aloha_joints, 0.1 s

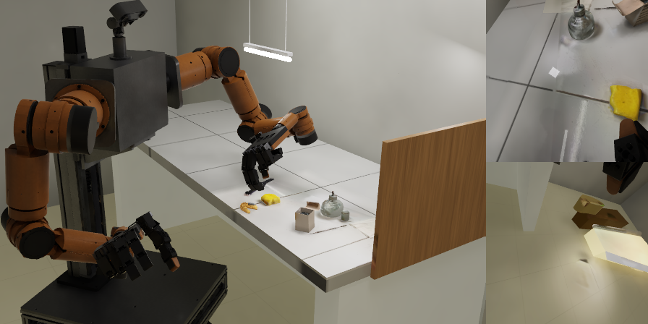R joints 85 -99 55 69 -104 -126 -44, 335 -547 119, 77 0 -64, 1 100 0, 150, tips -94 -46 167, -184 -207 116, -160 -231 111, -37 -90 42, -19 -109 34. L joints -100 -72 -105 93 -98 -97 -78, 362 214 91, 26 8 -96, 29 -96 0, 94, tips -97 63 158, -134 162 151, -110 183 149, -37 91 43, -18 109 35. Camera 949 -1612 854, -33 88 -34, 94 35 0
[-1.749, -1.248, -1.826, 1.631, -1.713, -1.687, -1.354, 0.62, -0.097, 0.063, 0.158, -0.134, 0.162, 0.151, -0.110, 0.183, 0.149, -0.037, 0.091, 0.043, -0.018, 0.109, 0.035, 1.486, -1.724, 0.966, 1.209, -1.816, -2.197, -0.767, 1.00, -0.094, -0.046, 0.167, -0.184, -0.207, 0.116, -0.160, -0.231, 0.111, -0.037, -0.090, 0.042, -0.019, -0.109, 0.034]

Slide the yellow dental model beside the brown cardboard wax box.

[-1.753, -1.277, -1.806, 1.613, -1.698, -1.669, -1.364, 0.62, -0.097, 0.063, 0.158, -0.133, 0.161, 0.151, -0.109, 0.182, 0.149, -0.037, 0.091, 0.042, -0.019, 0.109, 0.035, 1.486, -1.724, 0.966, 1.209, -1.816, -2.197, -0.767, 1.00, -0.094, -0.046, 0.167, -0.184, -0.207, 0.116, -0.160, -0.230, 0.112, -0.038, -0.091, 0.042, -0.019, -0.109, 0.034]
